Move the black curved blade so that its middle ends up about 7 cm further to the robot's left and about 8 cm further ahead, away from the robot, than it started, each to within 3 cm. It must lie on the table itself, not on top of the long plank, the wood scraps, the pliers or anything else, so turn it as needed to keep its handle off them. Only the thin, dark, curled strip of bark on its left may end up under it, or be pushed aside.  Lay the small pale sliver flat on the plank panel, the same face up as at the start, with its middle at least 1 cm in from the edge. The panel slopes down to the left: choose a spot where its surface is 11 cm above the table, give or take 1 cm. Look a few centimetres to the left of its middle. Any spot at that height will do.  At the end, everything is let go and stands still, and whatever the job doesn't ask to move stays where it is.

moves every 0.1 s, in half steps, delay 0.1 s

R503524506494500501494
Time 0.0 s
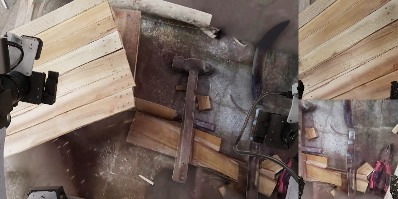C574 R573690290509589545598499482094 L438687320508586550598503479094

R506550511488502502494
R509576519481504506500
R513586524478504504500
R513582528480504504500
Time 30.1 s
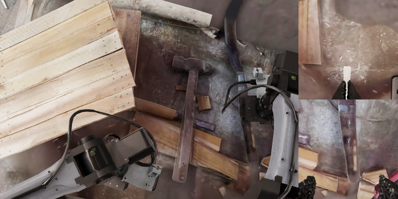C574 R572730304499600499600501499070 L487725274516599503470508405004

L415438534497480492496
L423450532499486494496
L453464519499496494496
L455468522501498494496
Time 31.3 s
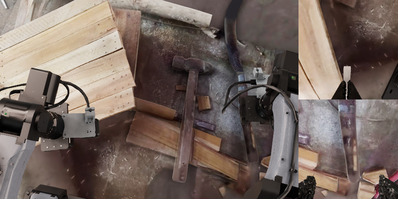C574 R572730304499600499600501499070 L455715295520598506509504400004

L455492541497494494496
L438498550495486495496
L458496536497494496496
L459498534497496494496
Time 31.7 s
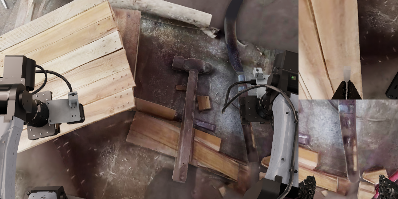C574 R572730304499600499600501499070 L446717301521598504517500402004

L453500541497492492496
L438506552495484493496
L458504538497492494496
L460508538497492494496
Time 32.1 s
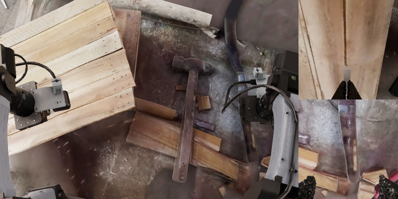C574 R572730304499600499600501499070 L437719307523597501526495403004

L453510545497490492496
L440516552494484491496
L453514543497488492496
L464512535501494496496
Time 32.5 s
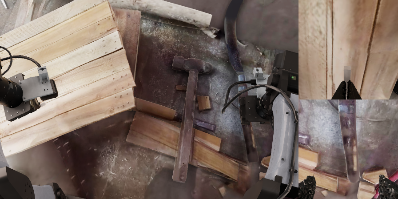C574 R572730304499600499600501499070 L429723312526597497533488407004

L471508532506498497496
L469508532506498497496
L471510532
L475506529504500497496
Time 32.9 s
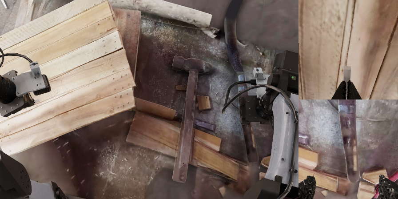C574 R572730304499600499600501499070 L425726315527596496537486408004

L478504526
L480502524
L482502522504500497496
L482502522
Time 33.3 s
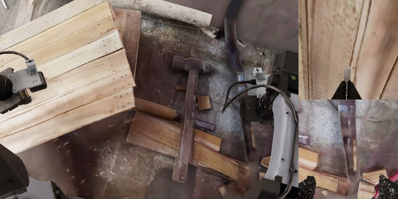C574 R572730304499600499600501499070 L422728317528596496537485408004

L482502522
L485500519
L488496514
L492494512
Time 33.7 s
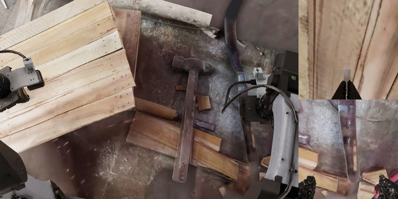C574 R572730304499600499600501499070 L420730319528596496538485409004

L494494511
L494494511
L494494511
L494494511
L494494511
L494494511
L494494511
L494494511
L496494509
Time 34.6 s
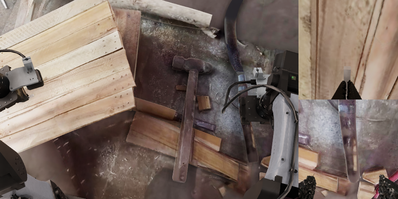C574 R572730304499600499600501499070 L420729319528596497538486408004

L499496504
hold
hold
hold
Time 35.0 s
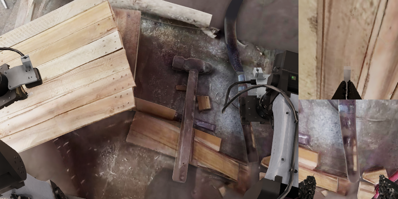C574 R572730304499600499600501499070 L419729321528596498537487408004

L502506498
L502512498
L502514498
L502520498
L501526496
L503528493
L503530493
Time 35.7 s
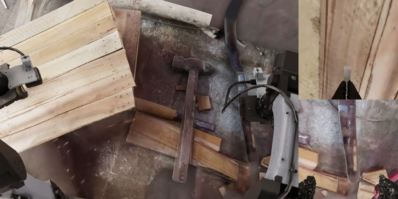C574 R572730304499600499600501499070 L419730321528596499537488408004

L501530494
L501530494
L503530493
L503532493
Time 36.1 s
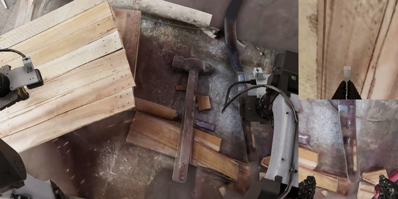C574 R572730304499600499600501499070 L419732321528596499537488408004

L503530493
L503530493
L503530493
L503530493
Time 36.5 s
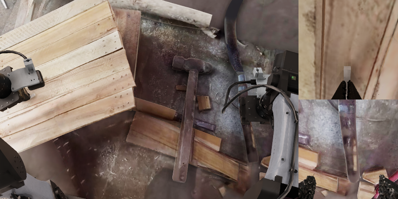C574 R572730304499600499600501499070 L419735321528596499537488408004

L503530493
L500500500500500500496
hold
L500498500
hold
L500502500500500500526
L502504498500500500526
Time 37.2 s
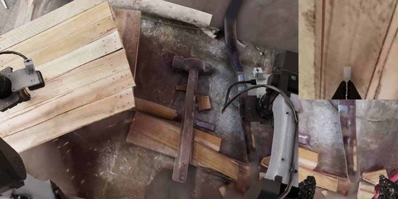C574 R572730304499600499600501499070 L419735321529596499537488408007

L498488498500500500518
L492472499502500502500
L488444500517500505500
L489424496530500507500
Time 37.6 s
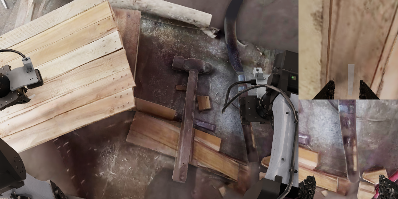C574 R572730304499600499600501499070 L418733323528596502537491408029

L494408491541500511500
L499390492549502513500
L503418495539502511500
L502456500523502506500
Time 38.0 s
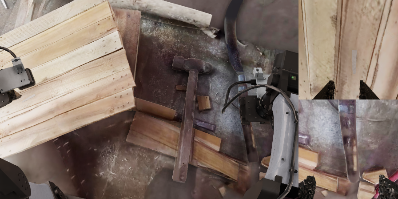C574 R572730304499600499600501499070 L416720322523595519538510408029

L501484506511502502500
L499494506507500503500
L499494506507500503500
L499494506507500503500
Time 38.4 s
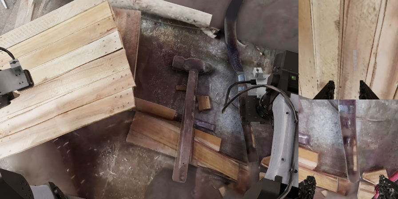C574 R572730304499600499600501499070 L417717321523595524537514408029

L499494506507500503500
L499494506507500503500
L499494506507500503500
L499494504507500503500
L500494502
L502494500
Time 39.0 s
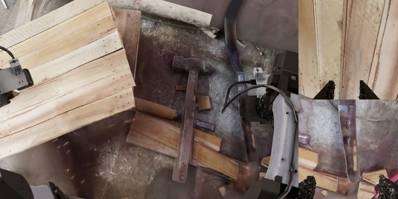C574 R572730304499600499600501499070 L416717322522594525537516408029

L502496498
L503496495
L503496495
L503496495
L503496495
L503496495
L503496495
L503496495
L503496495
L503498495
L503500495
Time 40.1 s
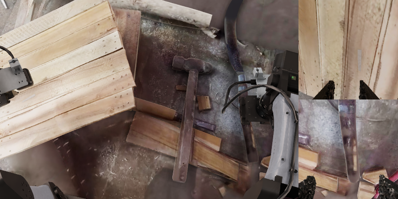C574 R572730304499600499600501499070 L416716322521594527537518409029

L502504498
L502506498
L502506498
L502506498
L502506498
L502506498
L502504498
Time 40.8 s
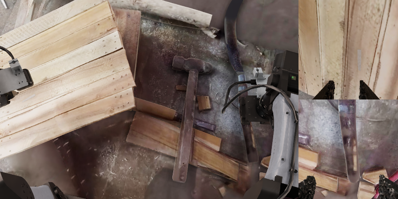C574 R572730304499600499600501499070 L416716322521594527537518409029

hold
hold
hold
hold
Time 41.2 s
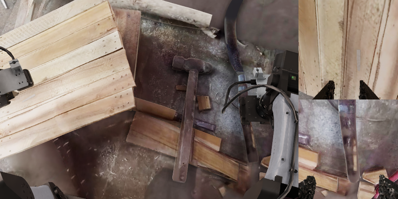C574 R572730304499600499600501499070 L416716322521594527537518409029

hold
hold
hold
hold
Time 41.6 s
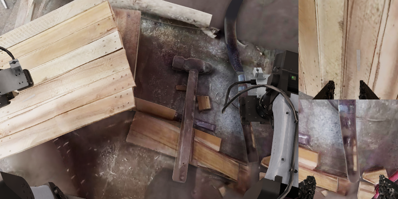C574 R572730304499600499600501499070 L416716322521594527537518409029

done
